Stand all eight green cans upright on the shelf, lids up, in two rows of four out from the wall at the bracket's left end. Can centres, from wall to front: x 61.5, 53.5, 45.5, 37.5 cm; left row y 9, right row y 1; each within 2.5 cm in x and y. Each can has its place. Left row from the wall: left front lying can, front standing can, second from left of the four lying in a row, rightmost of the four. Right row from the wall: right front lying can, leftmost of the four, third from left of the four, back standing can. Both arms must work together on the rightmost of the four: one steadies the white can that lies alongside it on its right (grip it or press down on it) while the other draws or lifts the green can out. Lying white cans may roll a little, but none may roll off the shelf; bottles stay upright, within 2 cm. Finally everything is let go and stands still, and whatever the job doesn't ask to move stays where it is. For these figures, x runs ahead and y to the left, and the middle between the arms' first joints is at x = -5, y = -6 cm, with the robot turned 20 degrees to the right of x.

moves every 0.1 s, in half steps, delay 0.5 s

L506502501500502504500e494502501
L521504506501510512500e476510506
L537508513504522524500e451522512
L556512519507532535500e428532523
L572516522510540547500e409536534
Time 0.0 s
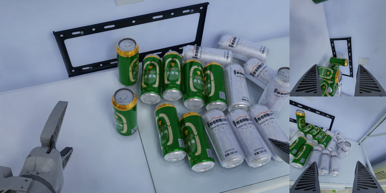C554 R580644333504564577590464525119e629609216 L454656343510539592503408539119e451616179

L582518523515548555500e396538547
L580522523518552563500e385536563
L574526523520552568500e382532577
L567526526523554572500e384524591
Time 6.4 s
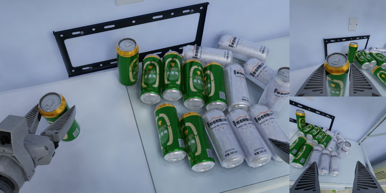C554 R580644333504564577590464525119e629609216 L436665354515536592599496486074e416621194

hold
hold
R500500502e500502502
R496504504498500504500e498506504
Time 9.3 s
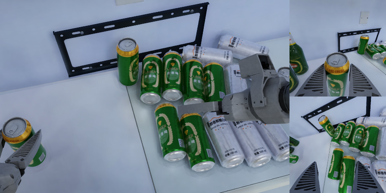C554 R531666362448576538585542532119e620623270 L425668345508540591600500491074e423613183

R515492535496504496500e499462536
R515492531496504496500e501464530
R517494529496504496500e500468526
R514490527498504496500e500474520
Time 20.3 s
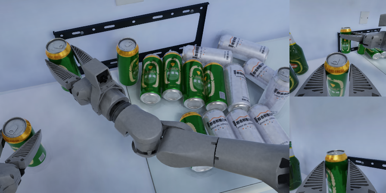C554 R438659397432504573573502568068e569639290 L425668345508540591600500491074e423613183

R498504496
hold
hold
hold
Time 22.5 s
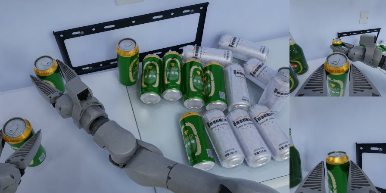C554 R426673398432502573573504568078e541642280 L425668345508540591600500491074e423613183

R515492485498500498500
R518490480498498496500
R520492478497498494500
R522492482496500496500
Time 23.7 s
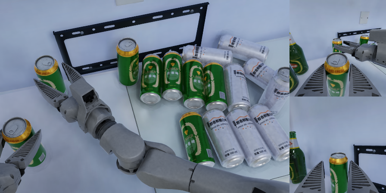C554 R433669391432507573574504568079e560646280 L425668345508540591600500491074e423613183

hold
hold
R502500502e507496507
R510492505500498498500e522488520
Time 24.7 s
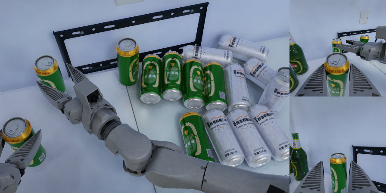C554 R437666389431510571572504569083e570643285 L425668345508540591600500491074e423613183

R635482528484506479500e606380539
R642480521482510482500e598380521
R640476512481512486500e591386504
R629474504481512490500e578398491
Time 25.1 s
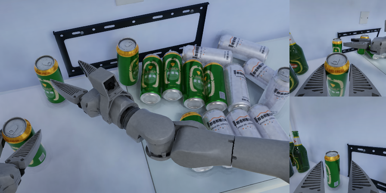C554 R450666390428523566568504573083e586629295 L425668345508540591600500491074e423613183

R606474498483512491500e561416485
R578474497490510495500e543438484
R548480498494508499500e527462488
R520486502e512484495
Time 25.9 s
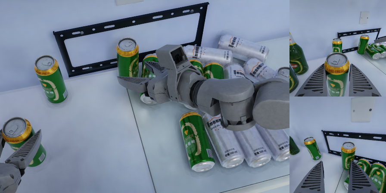C554 R492664389442551563577510563083e615596299 L425668345508540591600500491074e423613183

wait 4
R506502499498500498500e502496500
R520514500493504495500e502490502
R542532500485510491500e502484502
R564546496479514488500e504476502
R578550491472516484500e504470504
R587550480468518483500e504464504
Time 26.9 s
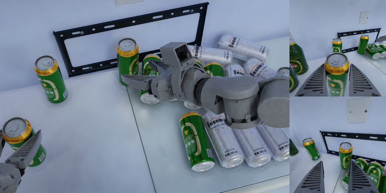C554 R493663389442551564578511562083e616594298 L425668345508540591600500491074e423613183

R589546468466518481500e504462502
R588538454466518481500e506460501
R581528441464516483500e506458499
R570516433465514487500e506460497
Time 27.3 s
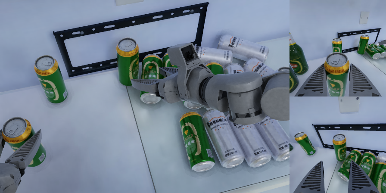C554 R504672388452564560584514553083e616590299 L425668345508540591600500491074e423613183

R560504432469512489500e506462495
R548498433471510491500e506466495
R535492443475506494500e504472496
R526490455482504496500e504478496
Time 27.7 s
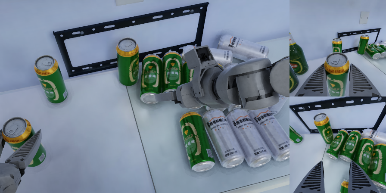C554 R521681378468583545592516537083e617583299 L425668345508540591600500491074e423613183

R518492472490502497500e504486496
R509496489e502494498
R506500495
R504502496
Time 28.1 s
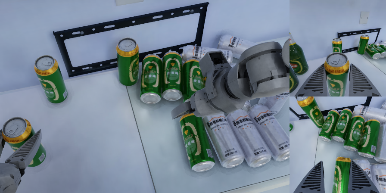C554 R530681364475593528595518526083e618577299 L425668345508540591600500491074e423612183

R504502496
R504502496
R502502496
hold
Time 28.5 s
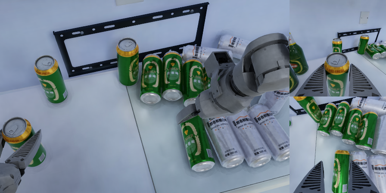C554 R531680361476594525595518524083e618574298 L425668345508540591600500491074e423612183

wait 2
R498512500494498499500
R496524502490498497500
R492532505488498497500
R488532503486496497500
R488530503486496497500
R486530505488496497500
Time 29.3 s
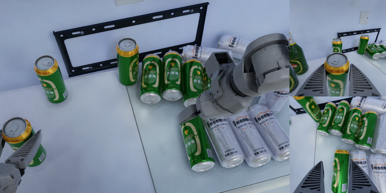C554 R532681361477595523595517524083e617574300 L425668345508540591600500491074e423612183

R484530503488496497500
R484530503486498497500
R484530503486498497500
R484530503488496499500
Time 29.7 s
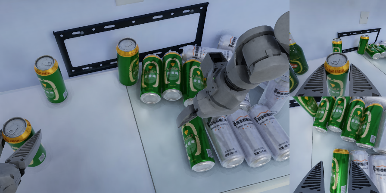C554 R532687362479597514596517524083e611576305 L425668345508540591600500491074e423612183

R486528499492496501500
R490526497
R492522499
R494520501
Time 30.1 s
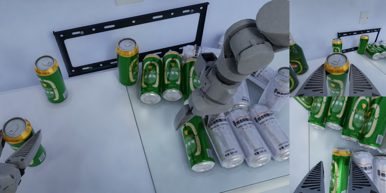C554 R531692363482598505596517524083e603578311 L425668345508540591600500491074e423612183

R494516503
R496514502
R496512504
R496512504
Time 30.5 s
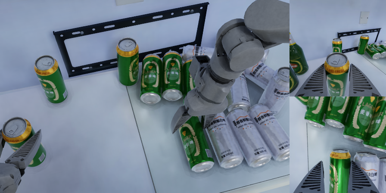C554 R529697363482598500595518525083e598581313 L425668345508540591600500491074e423612183

R497510506
R497506506
R498504504
R498504504
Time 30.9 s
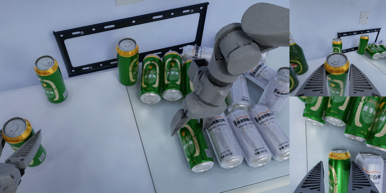C554 R528699362482598500595518525083e598583314 L425668345508540591600500491074e423612183

R498504504502500500483
R498502504502500500483
R496498502500500500488
R498496500500500500493
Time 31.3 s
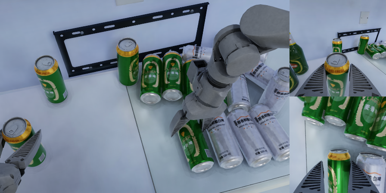C554 R528699362482598500595518525083e597583314 L425668345508540591600500491074e423612183

R498488500500500500460
R498478498500500500460
R496468502512500505460
R497462506525500508490
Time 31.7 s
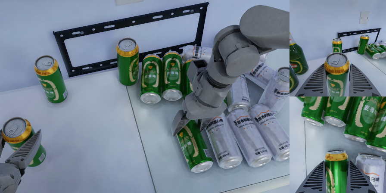C554 R528700363482598501595517525070e597583314 L425668345508540591600500491074e423612183

R497460510531502509490
R499458512531502509490
R501460508531502509490
R503462506531502509490
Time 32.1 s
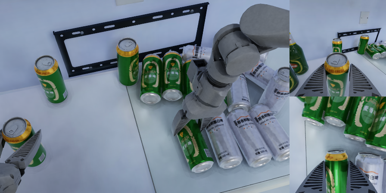C554 R528698362482598503595517526070e601582312 L425668345508540591600500491074e423612183

R501462506529502509490
R501462506529502509490
R501462506531502509490
R500464504529502509490
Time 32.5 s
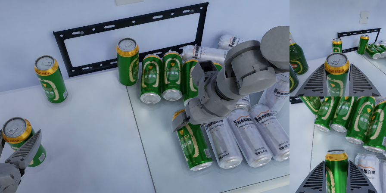C554 R528691363476594523594517530070e613580303 L425668345508540591600500491074e423612183

R500468500527502510490
R500468500529502509490
R500470498529502509490
R500470498527502510490
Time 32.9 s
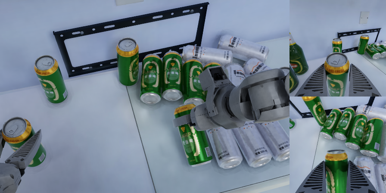C554 R528684364471585543593515533069e623582292 L425668345508540591600500491074e423612183

R500470498527502510490
R500470500529502509490
R500470498527502510490
R500472496527502510490
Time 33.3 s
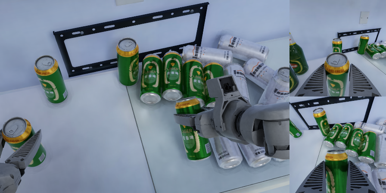C554 R528678365466573560592513536069e629587280 L425668345508540591600500491074e423612183

R500470498527502510490
R502472496527502510490e502514480
R504486498517502507490e501506494
R500492504506500503490
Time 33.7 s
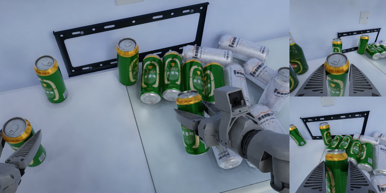C554 R528672365463557573592510539069e632592270 L425668345508540591600500491074e423612183

R496494504
R498494502
R498494502
R498494502
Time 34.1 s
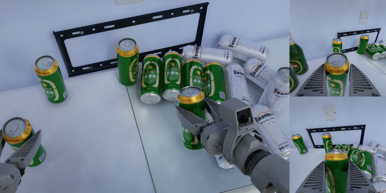C554 R528667364461542582592508539069e633595264 L425668345508540591600500491074e423612183

R498494502
R498496500
hold
hold
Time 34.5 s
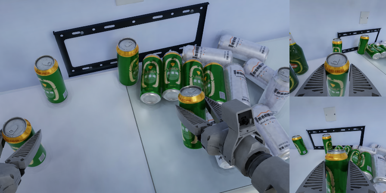C554 R528667365461541582591508540069e633596265 L425668345508540591600500491074e423613184

L507504513500502498490e489512513
L523512552500508496490e462542548
L541518599499512494490e432572592
L546508632502516496490e413582632
L539492643502518502490e413568648
L522480629503516506490e428544639
L510476589503510506490e452522597
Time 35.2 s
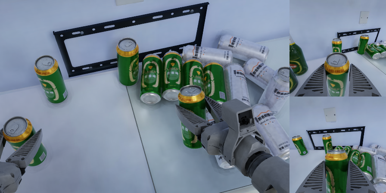C554 R528667365460541582591508540069e633596264 L426670348510541591599499489074e419616190

L502484542e480508546
L503494512
hold
hold
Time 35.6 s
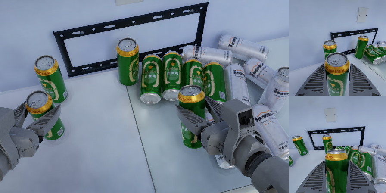C554 R528666365460541582591508540069e633596264 L433671373520541589598498479074e406627209

hold
hold
L502508504
L503516506
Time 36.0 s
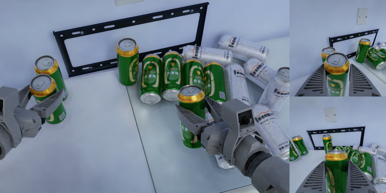C554 R528666365460541582591508540069e633596264 L434669378521540589597500477074e402630218

L499516510
L497512512
L497510508
L496506504
L498506502
L498508502
L498504502500500502514
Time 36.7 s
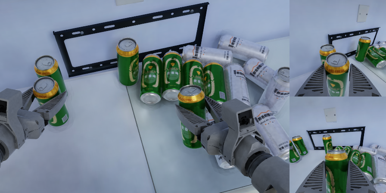C554 R528666365460541582591508540069e633596264 L435673379521541589597499477074e402630219

L496500502500500502507
L498498500500500502506
hold
L496502498
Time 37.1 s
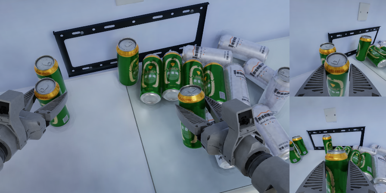C554 R528666365460541582591508540069e633596264 L435675379521541589597499477074e402631220

L494506499
L493498489
L492492479496500500500
L496490472
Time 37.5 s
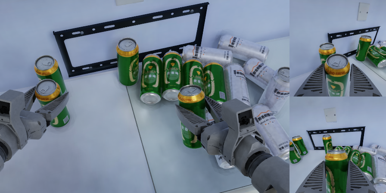C554 R528666365460541582591508540069e633596264 L435675380522540589597499477080e402631220

L499492470494500501500
L499492470
L497490470494500501500
L497492470
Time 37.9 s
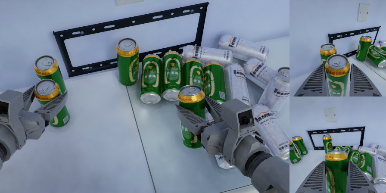C554 R528666365460541582591508540069e633596264 L433673378521541589597500477080e402630218

L499492470494500499500
L502486478
L505480488
L503476492
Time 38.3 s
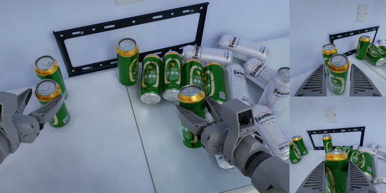C554 R528666365460541582591508540069e633596264 L432670373520544588597501478080e402627215

L501474492
L501472494
L503472494
L503472494
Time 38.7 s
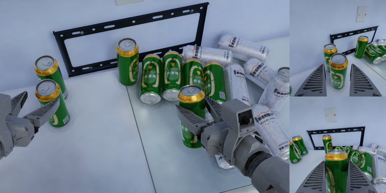C554 R528666365460541582591508540069e633596264 L431667369520546587597500478080e401625212

L503472494
L504472496
L504472496
L504482498
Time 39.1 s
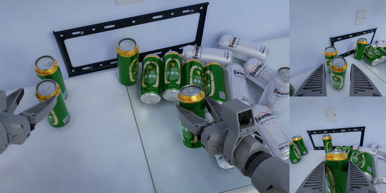C554 R528666365460541582591508540069e633596264 L431661368520546587597500478080e401625211

L504494498
hold
hold
L504500498
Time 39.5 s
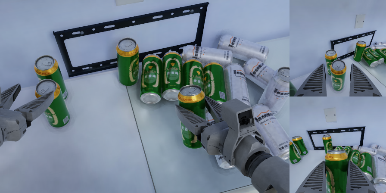C554 R528666365460541582591508540069e633596264 L431656367520546587597500478080e401625211

L504500498
hold
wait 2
L507502505502502500500e498500504
L526500524504504496500e494510521
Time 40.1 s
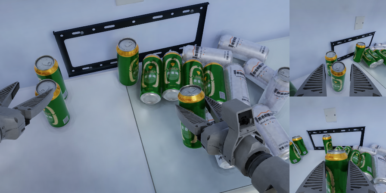C554 R528666365460541582591508540069e633596264 L431655367520546587597500478080e401625212

L548498548505506491500e490520547
L571492570509508489500e486530572
L590490584511512489500e486530590
L601492591511512491500e485528604
L603494593510512495500e486522616
L602500589508512497500e489512619
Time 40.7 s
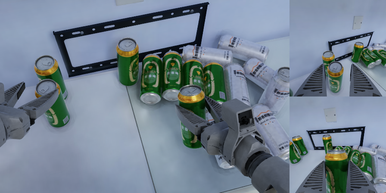C554 R528666365460541582591508540069e633596264 L437656370524545586597496475080e400627217

L596506586508512501500e491502619
L583512577507510505500e492494613
L562516569505506510500e493486603
L544518560505504512500e496480589
